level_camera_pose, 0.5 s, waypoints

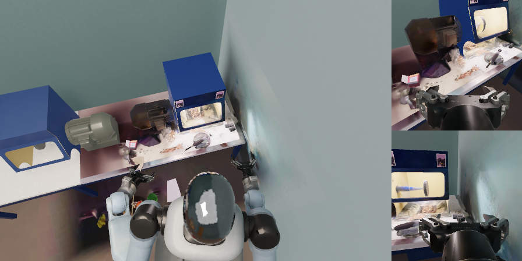R 274 1167 448, -8 24 97, 100 -2 8, 104. L -275 1186 359, 27 60 75, 94 -1 -33, 104. Camera 1357, 0 89 45, 100 0 0
R568792362492524597600498508104 L431797340527560575594499467104

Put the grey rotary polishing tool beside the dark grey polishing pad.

L440799346526566571594500466051
